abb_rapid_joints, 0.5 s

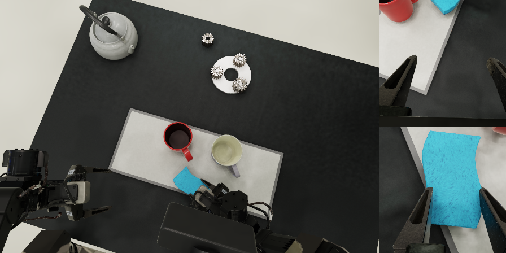R joints 54 98 -38 -36 -7 -29, 253 4 46, 28 69 -67, 92 -38 0, 51. L joints 18 54 -52 58 -59 84, 194 224 196, 26 -70 -67, -94 -34 0, 84. Camera 285 39 810, 19 6 -98, 29 -96 0
T_ROB_R: MoveAbsJ [53.9,98.0,-37.8,-36.4,-7.1,-29.2], vmax, fine, tool0;
T_ROB_R: g_MoveTo 51.3;
T_ROB_L: MoveAbsJ [18.1,54.1,-51.9,58.1,-59.4,84.5], vmax, fine, tool0;
T_ROB_L: g_MoveTo 84.3;

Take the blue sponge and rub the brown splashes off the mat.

T_ROB_R: MoveAbsJ [58.7,107.2,-50.9,-32.4,-12.3,-26.5], vmax, fine, tool0;
T_ROB_R: g_MoveTo 11.5;
T_ROB_L: g_MoveTo 85.1;
